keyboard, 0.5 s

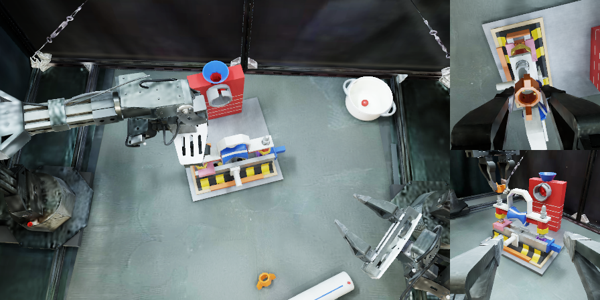R 241 724 148, -77 -4 64, 64 -4 77, 59. L -56 752 294, 2 100 1, -8 -1 100, 25. Camera 943, 0 93 36, 100 0 0

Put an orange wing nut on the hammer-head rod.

L> w1 x25
